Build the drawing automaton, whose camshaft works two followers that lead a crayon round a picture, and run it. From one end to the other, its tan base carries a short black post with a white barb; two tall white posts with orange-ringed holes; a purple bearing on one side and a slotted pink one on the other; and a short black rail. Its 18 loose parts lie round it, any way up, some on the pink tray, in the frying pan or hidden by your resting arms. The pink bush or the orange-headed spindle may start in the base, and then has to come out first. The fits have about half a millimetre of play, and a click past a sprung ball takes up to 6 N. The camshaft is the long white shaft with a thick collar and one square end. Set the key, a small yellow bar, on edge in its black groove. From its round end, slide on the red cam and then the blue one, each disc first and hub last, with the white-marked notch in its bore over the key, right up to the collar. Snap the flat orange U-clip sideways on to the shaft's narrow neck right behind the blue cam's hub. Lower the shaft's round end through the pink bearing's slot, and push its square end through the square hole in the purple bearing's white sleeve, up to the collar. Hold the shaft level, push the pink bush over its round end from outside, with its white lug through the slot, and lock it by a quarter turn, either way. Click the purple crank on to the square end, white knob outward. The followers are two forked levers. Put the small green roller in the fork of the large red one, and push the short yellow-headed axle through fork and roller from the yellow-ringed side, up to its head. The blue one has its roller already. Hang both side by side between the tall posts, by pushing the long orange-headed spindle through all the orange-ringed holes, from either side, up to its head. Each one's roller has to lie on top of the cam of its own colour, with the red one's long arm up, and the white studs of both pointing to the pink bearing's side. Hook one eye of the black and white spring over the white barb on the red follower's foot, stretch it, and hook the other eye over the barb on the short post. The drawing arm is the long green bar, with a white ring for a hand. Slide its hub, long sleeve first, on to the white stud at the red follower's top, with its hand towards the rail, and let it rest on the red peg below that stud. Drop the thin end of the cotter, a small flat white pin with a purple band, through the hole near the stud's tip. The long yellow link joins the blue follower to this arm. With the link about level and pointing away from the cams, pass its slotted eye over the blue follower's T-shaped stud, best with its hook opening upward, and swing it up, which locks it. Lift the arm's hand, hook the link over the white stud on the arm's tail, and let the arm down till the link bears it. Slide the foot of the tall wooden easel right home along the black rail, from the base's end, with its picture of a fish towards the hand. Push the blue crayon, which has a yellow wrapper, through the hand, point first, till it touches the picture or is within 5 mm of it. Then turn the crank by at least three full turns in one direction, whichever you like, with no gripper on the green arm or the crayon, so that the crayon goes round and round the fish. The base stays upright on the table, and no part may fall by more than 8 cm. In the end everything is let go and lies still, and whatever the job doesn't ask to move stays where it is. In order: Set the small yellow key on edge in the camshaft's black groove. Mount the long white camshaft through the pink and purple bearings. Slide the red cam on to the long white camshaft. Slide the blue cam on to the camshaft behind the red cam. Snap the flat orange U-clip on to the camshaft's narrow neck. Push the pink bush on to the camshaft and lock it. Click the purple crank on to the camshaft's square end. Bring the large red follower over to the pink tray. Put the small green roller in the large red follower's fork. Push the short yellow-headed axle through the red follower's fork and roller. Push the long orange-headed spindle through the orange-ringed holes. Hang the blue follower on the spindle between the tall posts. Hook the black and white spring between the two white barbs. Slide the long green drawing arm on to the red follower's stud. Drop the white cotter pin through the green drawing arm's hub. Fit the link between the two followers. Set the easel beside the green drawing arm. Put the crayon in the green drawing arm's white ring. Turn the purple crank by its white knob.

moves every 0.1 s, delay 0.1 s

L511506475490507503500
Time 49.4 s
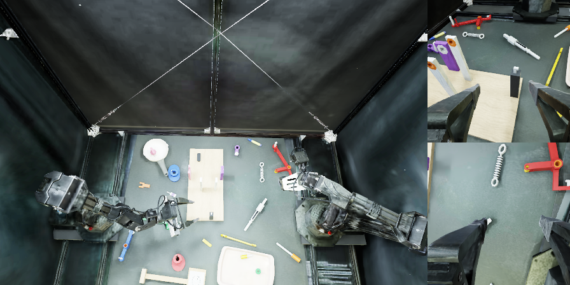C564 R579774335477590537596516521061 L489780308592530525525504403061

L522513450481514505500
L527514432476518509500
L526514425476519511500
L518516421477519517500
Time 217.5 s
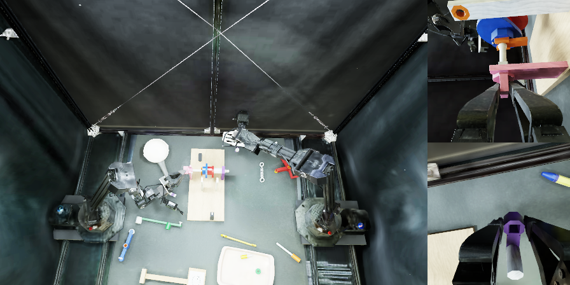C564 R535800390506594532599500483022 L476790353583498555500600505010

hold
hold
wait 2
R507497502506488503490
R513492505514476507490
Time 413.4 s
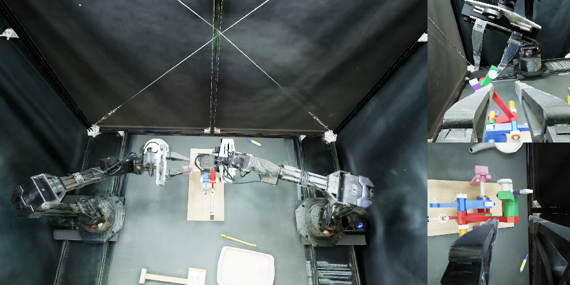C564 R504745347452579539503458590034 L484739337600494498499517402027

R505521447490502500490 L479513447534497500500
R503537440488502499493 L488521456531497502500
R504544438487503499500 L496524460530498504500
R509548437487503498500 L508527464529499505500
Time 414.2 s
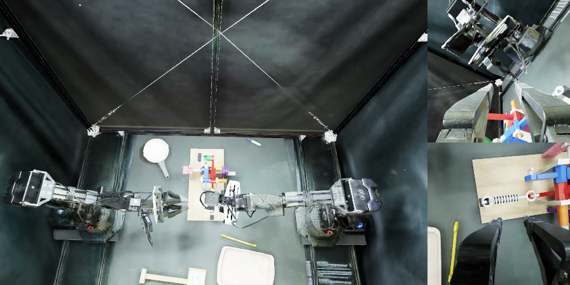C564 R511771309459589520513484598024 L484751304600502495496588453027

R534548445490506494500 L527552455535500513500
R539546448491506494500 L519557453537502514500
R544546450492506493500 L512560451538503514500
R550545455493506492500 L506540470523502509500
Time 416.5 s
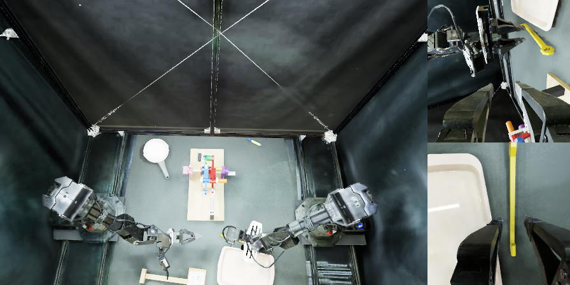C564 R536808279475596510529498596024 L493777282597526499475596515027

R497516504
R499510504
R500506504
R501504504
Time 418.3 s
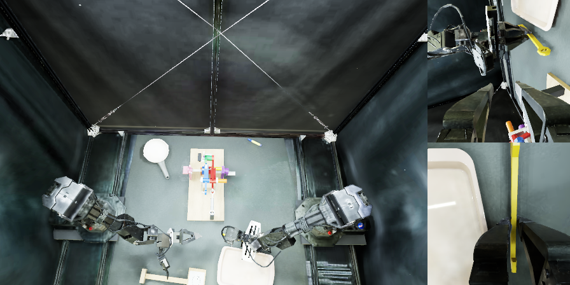C564 R537810280478597511529496595005 L493777282597526499475596515027

R493470495498499503496
R493481496499499503496
R493489496499500503496
R493491496
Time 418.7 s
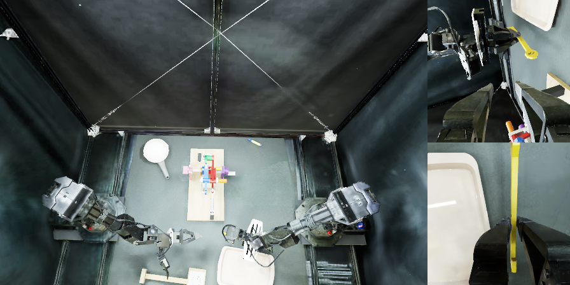C564 R537804280478597511529496596005 L493777282597526499475596515027

R492491497499499503496
R492491497499499503496
R494492497
R497496498
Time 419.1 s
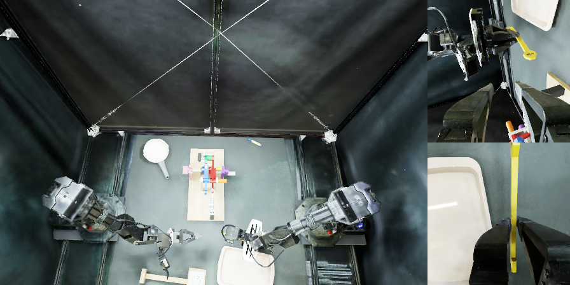C564 R536802280477597511529497596005 L493777282597526499475596515027

R498497498
hold
hold
hold
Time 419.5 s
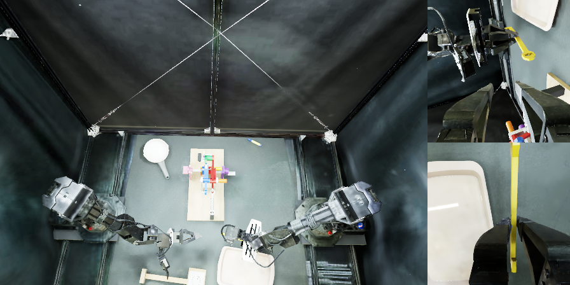C564 R535801280476596510529497596005 L493777282597526499475596515027

hold
R486493497498515502496
R471485494497530503496
R463483493497539504496
R463485494498539504496
R463484493498539506496
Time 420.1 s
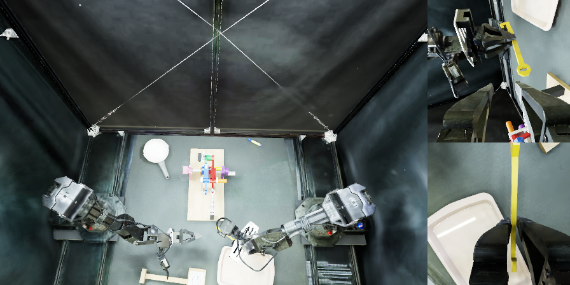C564 R525795278475596515562504579005 L493777282597526499475596515027

R465484494498539507496
R466483495498539508496
R468484495498538508496
R469483497499538509496
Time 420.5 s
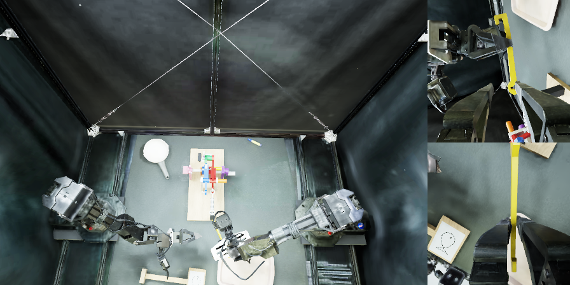C564 R511788277475594524591515538005 L493777282597526499475596515027

R470482498500538510496
R481490498501524507496
R493497498502509502496
hold
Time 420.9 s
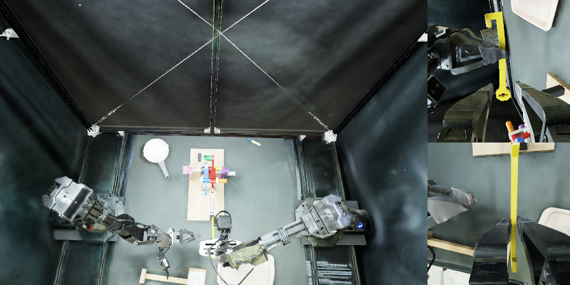C564 R502782276476592532597525501005 L493777282597526499475596515027

R500502499
R500503500
R500503500
R500503499
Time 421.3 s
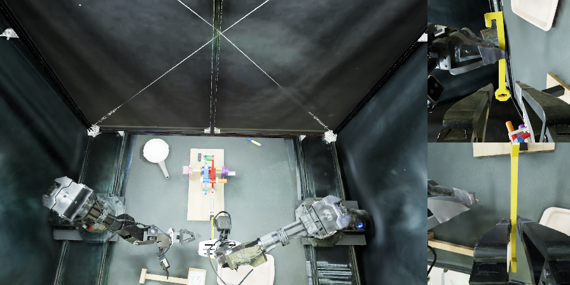C564 R502782276476591533597525500005 L493777282597526499475596515027

hold
hold
hold
hold
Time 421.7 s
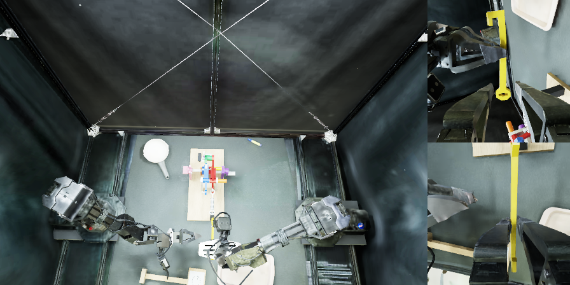C564 R502783276476591533597525500005 L493777282597526499475596515027

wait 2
L510503501501500499500
L521504503
L528505505
L528505505
L524504502
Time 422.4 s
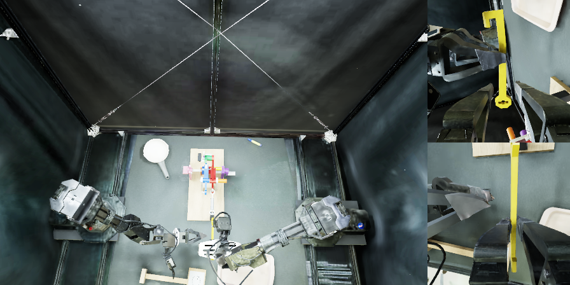C564 R502783276476591533597525500005 L499779282597525499475596516027

L520503501
L513502500
L509500501
L505499501
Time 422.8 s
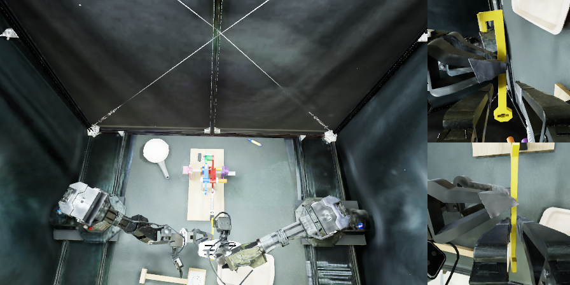C564 R502783276476591533597525500005 L505781282597525499475596516027

L504498502
L503498502
L502498502
L502498502
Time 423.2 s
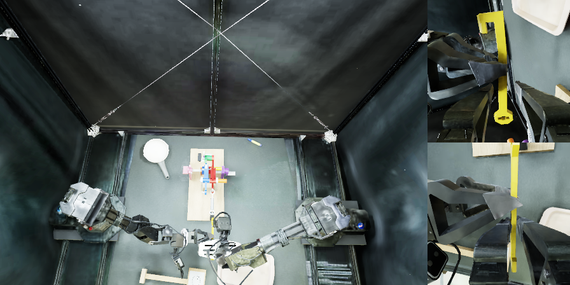C564 R502783276476591533597525500005 L506781282597525499475596516027

L502498502
L502498502
hold
hold
hold
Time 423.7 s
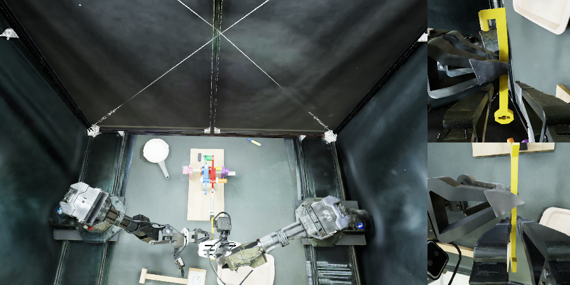C564 R502783276476591533597525500005 L506781283597525500475596515027

hold
hold
L500500500500500500472
L500501500500500500472
L500500500500500500486
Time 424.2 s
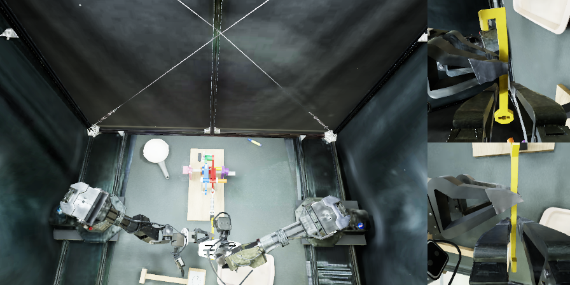C564 R502783276477591533597525500005 L506781283597525500475596515012

L499500499500500500491
L499501500500500500491
L499500499500500500491
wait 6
R500500500500500500516
R500499500500500500516 L500499501
R503492497500500500512
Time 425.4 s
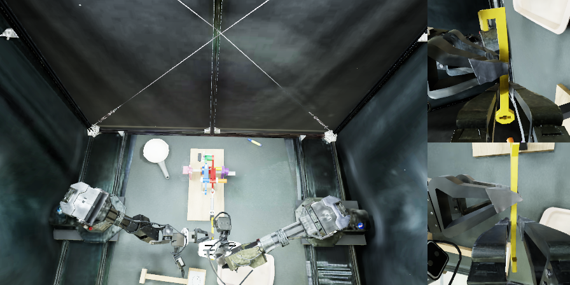C564 R502783276477591533597525500013 L506781283597525500475596515010

R505485495
R504477495499498501500
R503470496498495503500
R497466511499487508507 L486498518500500495491
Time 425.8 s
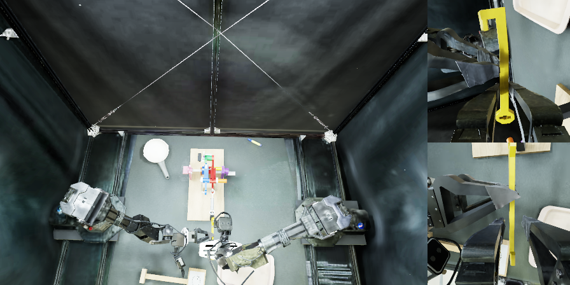C564 R503779276477591533597524501019 L506781283597525500475596515010

R492466525499481512507 L472498536500501490491
R490471546503474516508 L464497552500500486491
R491475561508470520500 L461498558500500486491
R497482566514468522500 L467501551500500488491
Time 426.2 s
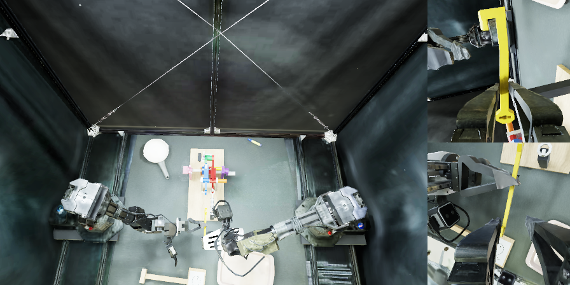C564 R500769284456586526589537527028 L498779295599513499488598515010

R502489564518467522500 L474506544500501490491
R509500560523468520500 L486509532500501494491
R513508557526470519500 L495512524499501497491
R518516550527472517500 L501512514
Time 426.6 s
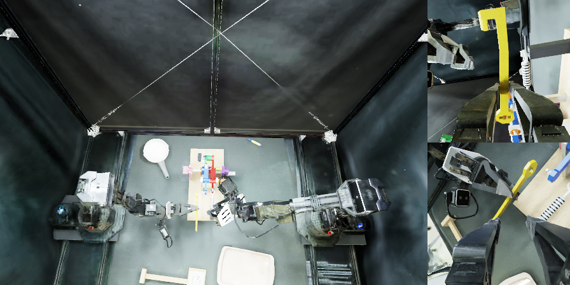C564 R501765307428566520559545567029 L491779310600500499500599515010

R521521544527475515500 L504511508
R527522535527479512500 L503507504
R530519531526485513500 L502505502
R522511519514494510500 L501503502
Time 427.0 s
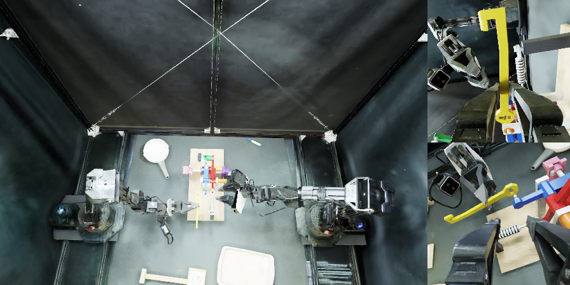C564 R509771321413547513526522594029 L492781312600500498501599515010

R512507509503499505500 L500504503
R505505499 L500504502
R504505499 L500504503
R504505500 L500503502
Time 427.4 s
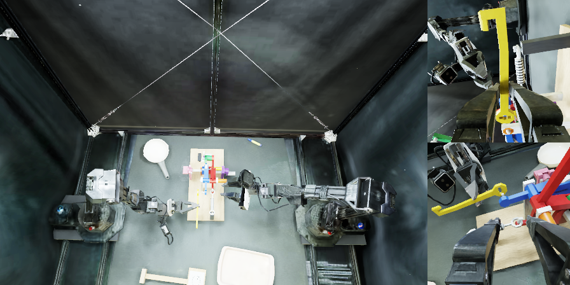C564 R512772325409540514521515597029 L492781312600500498501599515010

R504505499 L500501502
R502504500
R502502501
R501501501
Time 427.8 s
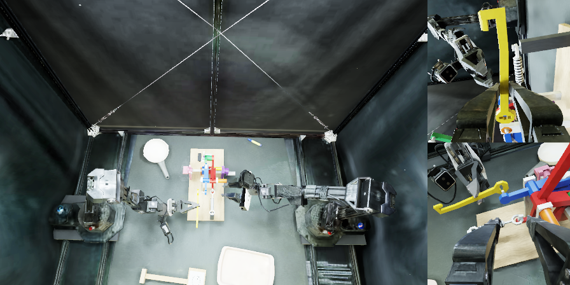C564 R513773324409540513521516596029 L492782312600500498500599514010

R501502501
hold
hold
hold
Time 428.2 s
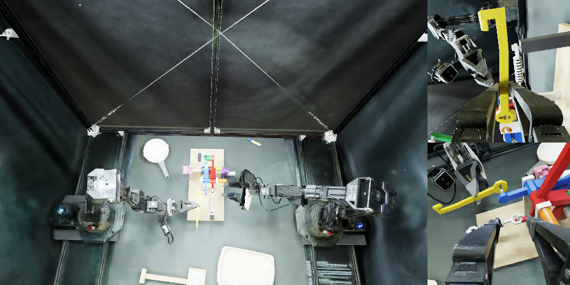C564 R513773325409540514522517596029 L492782312600500498500599514010

L503500499
L506499500
L508498499
L507499499
L506498498
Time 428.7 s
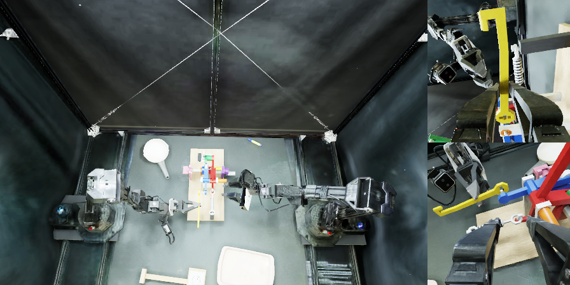C564 R513773325409540514522517596029 L493782313600501498500599514010

L505498498
L503499498
L501499498
L501499498
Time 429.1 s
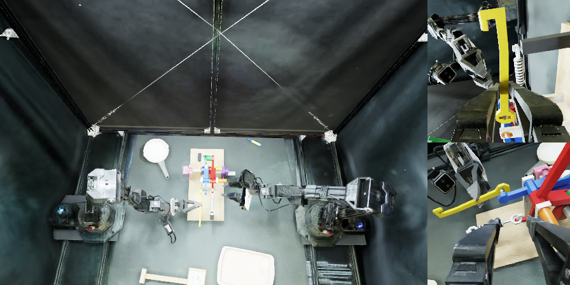C564 R513773325409540514522517596029 L494782313600500499500599514010

L501499497
L501499497
L501499498
L501499497
L501500497
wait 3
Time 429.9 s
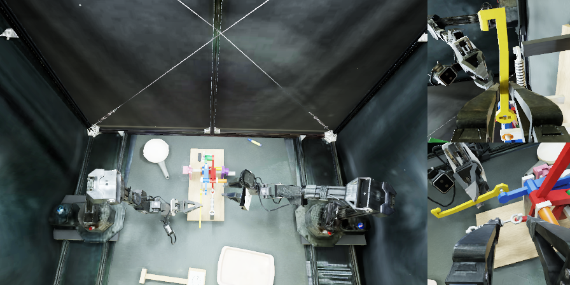C564 R513773325409540514522517596029 L495782312600500498500599514010

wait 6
L500500501
L501500501
L502501502
L503501502
L503500501
L503500501
L503500501
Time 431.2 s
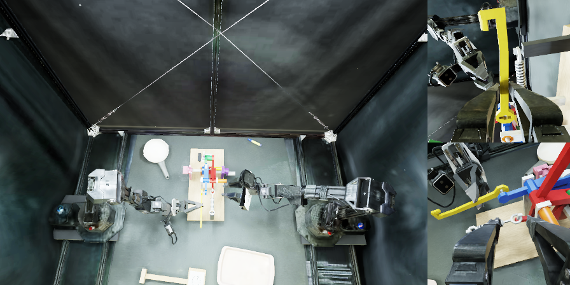C564 R513773325409540514522517596029 L496782312600500498500599514010

L502500501
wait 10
L501500500
L502501499
L503501499
L503500499
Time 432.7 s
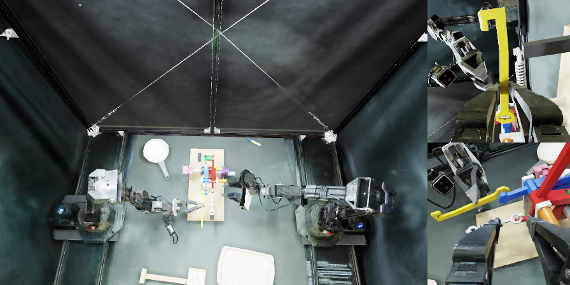C564 R513773325409540514522517596030 L497782312600500498500599514010

L503500499
L503499499
L502500499
L502500499
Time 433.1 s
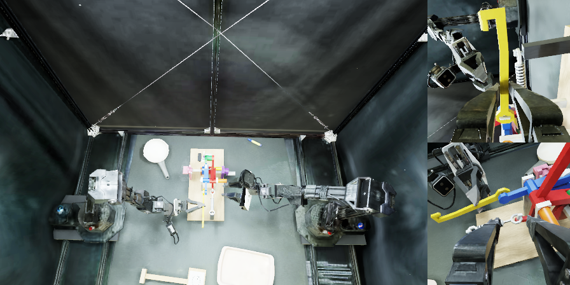C564 R513773325409540514522517596030 L497782312600500498500599514010

hold
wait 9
R496491514507498504500 L500498499493500501491
R494484528513496508500 L500494498487500501491
R493481541518494510500 L499489498484500500491
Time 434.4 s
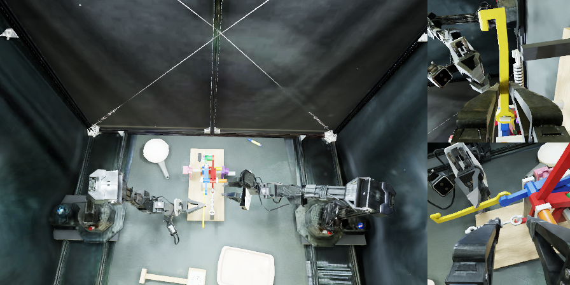C564 R513772326408538513519513597030 L498782312600502499499600509010

R493479544521493511500 L498487499483500499491
R491483542522492511500 L498487499483501499491
R490487540522491511500 L498488500483501499491
R488494539521490511500 L497488502479501500491
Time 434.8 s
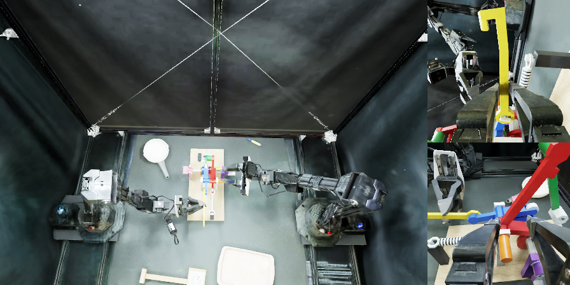C564 R511767341404523512510491599030 L498779313600501499499599486010

R488499540521490511500 L497486502476501500491
R489507540520491512500 L498484504474501500491
R490511540520491513500 L498484504474501500491
R494507527512495509500 L497485506474501500491
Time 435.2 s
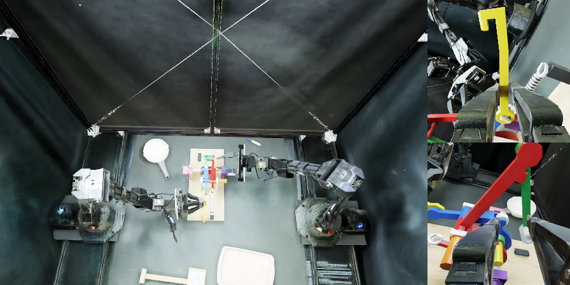C564 R507770354400508504501466594030 L498775314600501499498590456010

R498500514505498505500 L498486506474501500491
R498497503 L499487508474501500491
R498496501 L499487508473501499491
R498496501 L499488508474501499491
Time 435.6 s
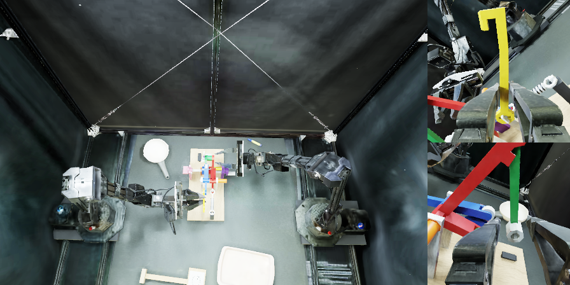C564 R507772359400503501500460592030 L498772317600502499498568427010

R499496501 L499488509474501500491
R499496502 L500489510474502500491
R499497502 L500491510474502500491
R500497500 L500492511474501499491
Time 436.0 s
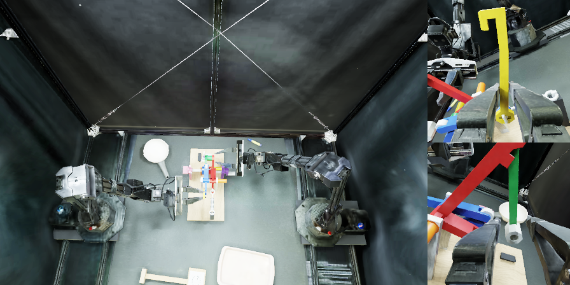C564 R506771359400502501500459591030 L498769321600502498498538407010

L499493511474501499491
L500494511475501499491
L500495512475501500491
L500496507485502500491
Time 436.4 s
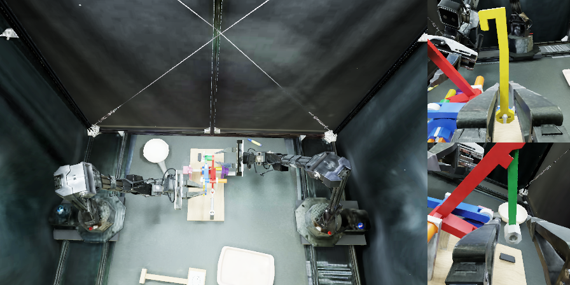C564 R506771359400502501500459591030 L498768325600501499499503400010

L500496503495501499491
L500497500
L500496500
L500497500
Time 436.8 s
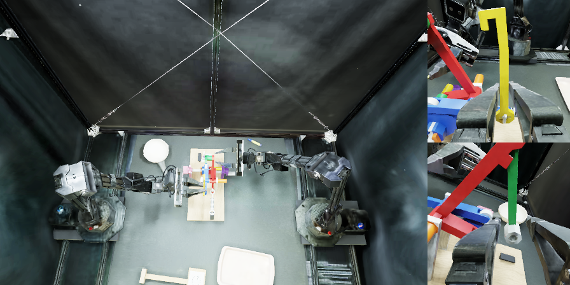C564 R506771359400502501500459591030 L498768327600501498498493400010

L500498500
hold
L500498500
hold
hold
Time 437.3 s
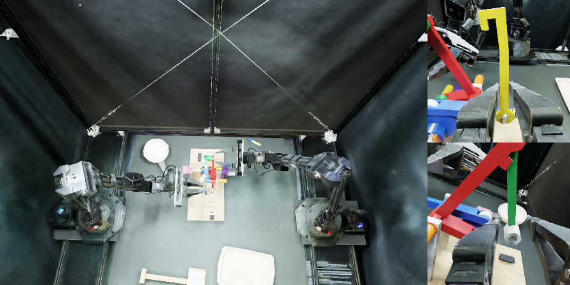C564 R506770359400502501500459591030 L498767327600500498498493400010

hold
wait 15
R490498500500503496500
R480494498501506492500
R474494497501504493500
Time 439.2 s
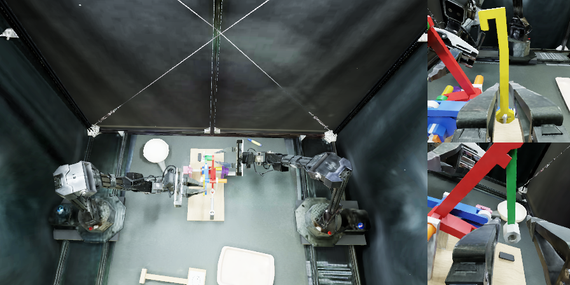C564 R505771360400506504501459591030 L498767326600500497497494400010

R473494498501502496500
R478496502
R481499503
R486501504502500500500
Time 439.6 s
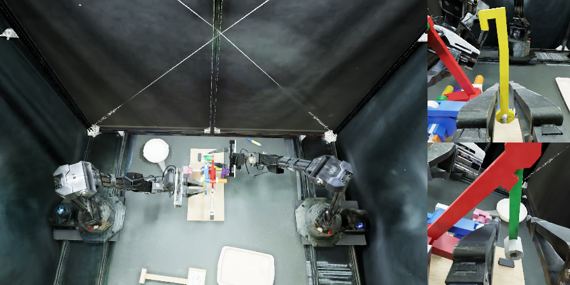C564 R498770359401511507501458591030 L498767326600500497497494400010

R490501504504499500500
R493499508511499499490
R495496512517499499490
R496493515522499499494
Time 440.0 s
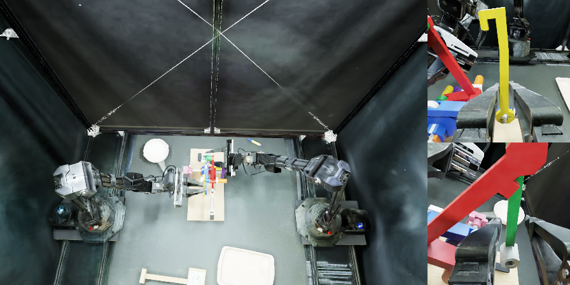C564 R496769360401511506500451587024 L498767326600500497497494400010

R498490518524500500500
R498488520526501500500
R498486520527501500500
R498484518528500500500
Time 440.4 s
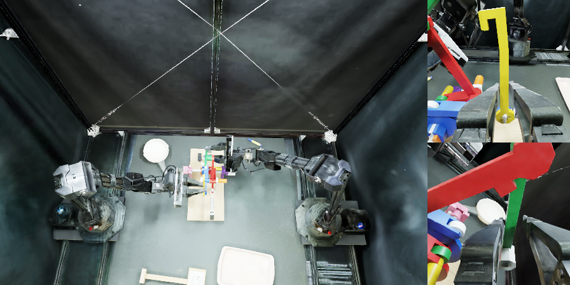C564 R495766364401510508499427568021 L498767326600500497497494400010

R498481516528500500500
R499479515528500501500
R499476514528501501500
R499472512529500502500
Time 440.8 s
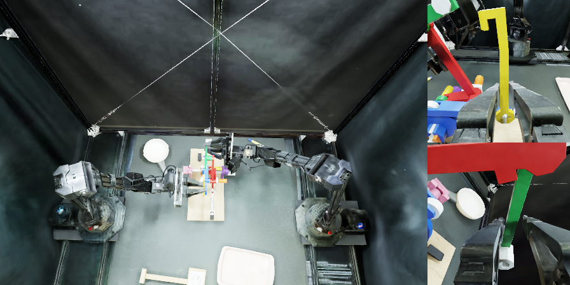C564 R495762368401508510497409540021 L498767326600500497497494400010

R499471510529500502500
R499470508529500502500
R498469505529500502500
R498472504526500501500
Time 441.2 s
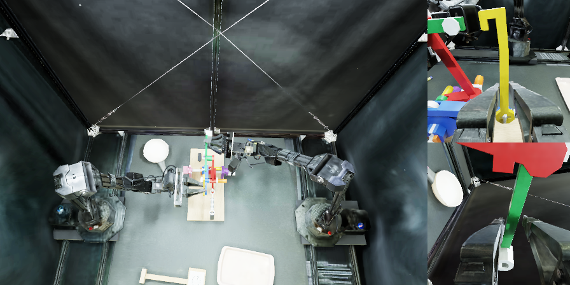C564 R495756371401505511496400507021 L498767326600500497497494400010

R498474502522500501500
R498477501520500501500
R498478501519500502500
R498482501512500502500
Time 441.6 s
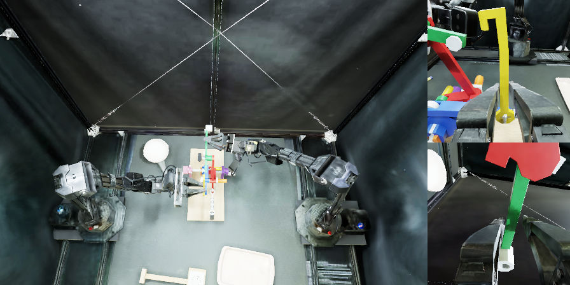C564 R495750371401502511495402480021 L498767326600500497498494400010

R498486501506500502500
R499488502503500502500
R498490502503500502500
R498491502503500502500
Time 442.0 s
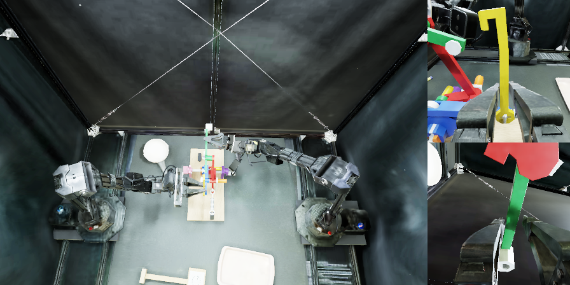C564 R495749371401502511496403475021 L498767326600500497498494400010

R497491501
R498492502
R499495501
R500497500
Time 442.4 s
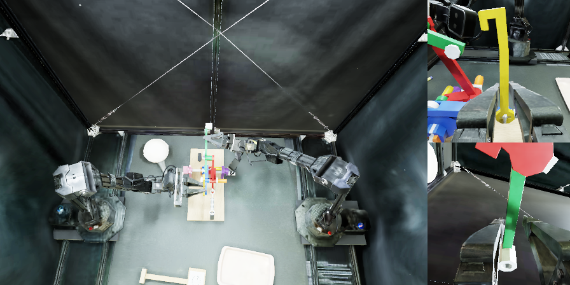C564 R495747371401500511497404473021 L498767326600500498498494400010

R500498501
hold
hold
hold
